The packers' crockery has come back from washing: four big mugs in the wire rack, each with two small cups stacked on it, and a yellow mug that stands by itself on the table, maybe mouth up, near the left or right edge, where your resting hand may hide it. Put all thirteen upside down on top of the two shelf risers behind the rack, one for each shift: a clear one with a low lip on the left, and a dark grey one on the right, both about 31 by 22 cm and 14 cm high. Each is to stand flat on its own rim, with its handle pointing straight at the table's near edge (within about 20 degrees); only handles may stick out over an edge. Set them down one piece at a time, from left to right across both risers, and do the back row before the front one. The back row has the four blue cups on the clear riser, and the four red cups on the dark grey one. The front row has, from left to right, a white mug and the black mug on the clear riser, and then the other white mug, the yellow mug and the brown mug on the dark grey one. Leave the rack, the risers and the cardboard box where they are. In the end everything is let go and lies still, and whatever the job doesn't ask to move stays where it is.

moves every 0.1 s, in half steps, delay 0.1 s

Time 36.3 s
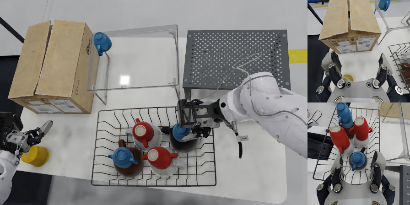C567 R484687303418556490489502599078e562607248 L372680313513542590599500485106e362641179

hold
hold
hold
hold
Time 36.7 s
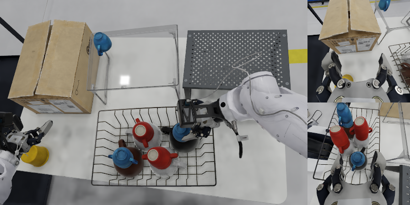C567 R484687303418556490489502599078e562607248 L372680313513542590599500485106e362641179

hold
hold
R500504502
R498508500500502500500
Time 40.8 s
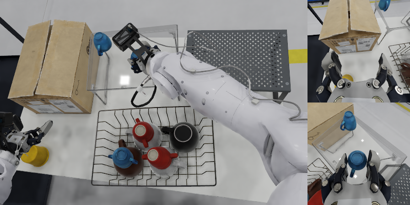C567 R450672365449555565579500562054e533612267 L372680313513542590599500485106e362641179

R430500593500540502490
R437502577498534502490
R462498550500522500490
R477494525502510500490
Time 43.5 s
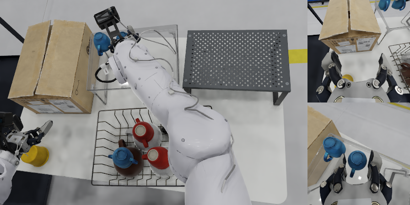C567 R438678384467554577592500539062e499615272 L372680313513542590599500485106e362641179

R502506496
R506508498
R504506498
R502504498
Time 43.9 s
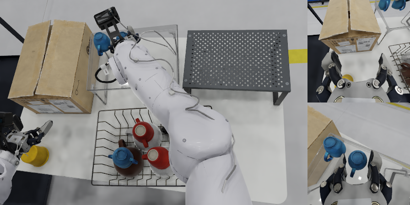C567 R438678383467554577592501539062e499615272 L372680313513542590599500485106e362641179

hold
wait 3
R500486500
R500472500
R500450498500498500500
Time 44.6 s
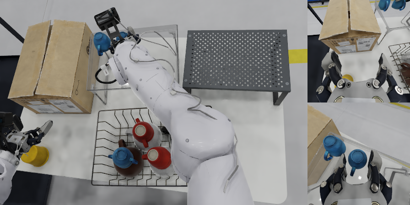C567 R438677383467555577592500539062e503615272 L372680313513542590599500485106e362641179

R500436492500496500500
R500456456502484502500
R502482422504474504500
R511506383504464502515
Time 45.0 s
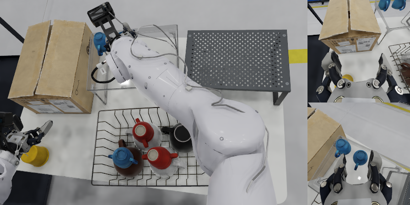C567 R438669374459554573587501549062e517614272 L372680313513542590599500485106e362641179

R510510361504458502515
R511510353502456504511e614518443
R511508353502456504500e599516437
R514510355502458504500
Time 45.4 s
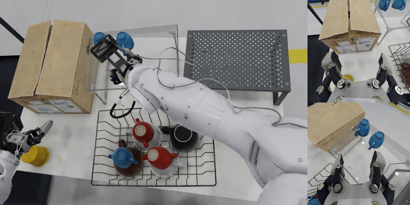C567 R439670344436551558567500574076e540615263 L372680313513542590599500485106e362641179

R512508357502458504500
R512510355500458504500
R512508355502458506500
R512512355502458504500e550500444
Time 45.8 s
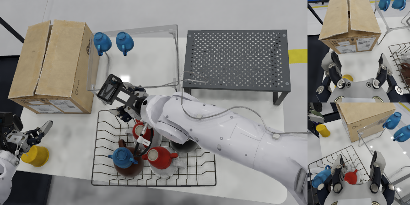C567 R440671314419547535540500592076e554614252 L372680313513542590599500485106e362641179

R512520355500458504500e540504446
R510528373498464506500
R511540387498468504500
R507532428498478502500
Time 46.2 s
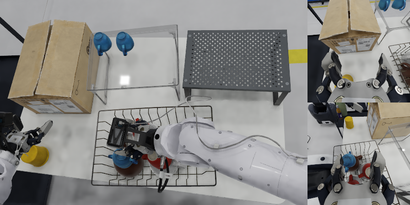C567 R442677287411544511513500599076e560614245 L372680313513542590599500485106e362641179

R502520464498490500500
R502506492
R500502496
hold
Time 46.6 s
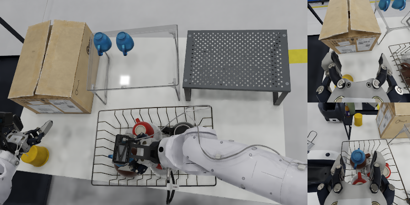C567 R442679282411544507508501600076e561615243 L372680313513542590599500485106e362641179

hold
R498502500
R498504500
R492514500
R486524501
R480534501
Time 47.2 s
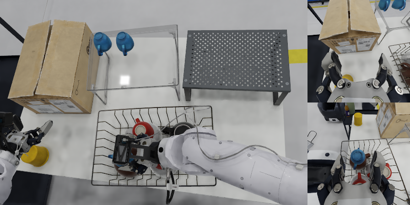C567 R441682283411544507508501600076e559616244 L372680313513542590599500485106e362641179

R478538501502498500500
R478534501
R482530501
R488518501
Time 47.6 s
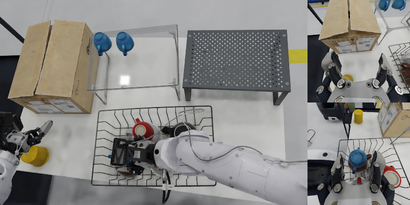C567 R438689283411544507508500600076e555620246 L372680313513542590599500485106e362641179

R492510500
R496502500500500500460
R498502500500500500460
R498500500500500500467
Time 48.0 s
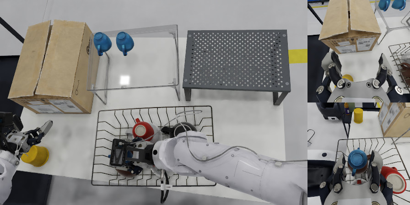C567 R437690283411544507508500600055e554621246 L372680313513542590599500485106e362641179

R498500500500500500478
R498500500500500500478
R498500500500500500478
R498492500
R500482500
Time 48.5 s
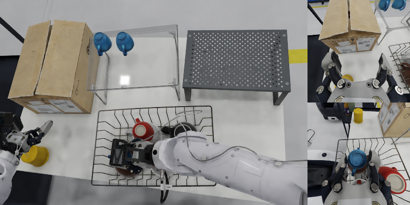C567 R437690283411545507508500600055e555620246 L372680313513542590599500485106e362641179

R500456502
R500434506
R500442506
R502462506e512494491
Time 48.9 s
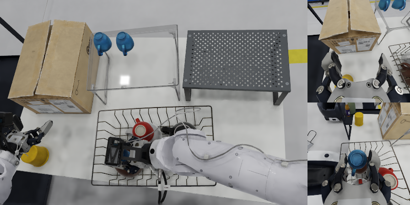C567 R436681282411545507507500600055e557618246 L372680313513542590599500485106e362641179

R502482506e506500492
R500492504
hold
hold
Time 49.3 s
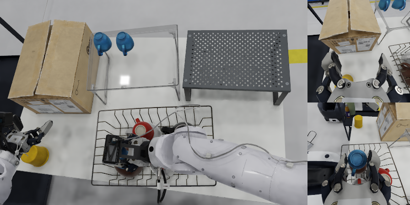C567 R437679283411544507508500600055e558617245 L372680313513542590599500485106e362641179

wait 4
R502484508500504500490
R503472516500506498490
R509462556500520496490
R516460591500532496490
R521470621502542494490
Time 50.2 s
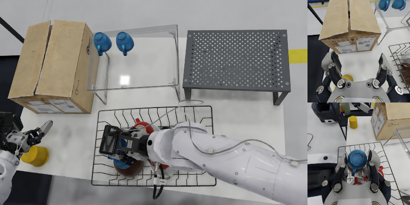C567 R439673293414547519522501598055e558616246 L372680313513542590599500485106e362641179

R524484635500548492490
R522486637498550492490e471524517
R522484637498550494490e461530522
R520486635496550496490
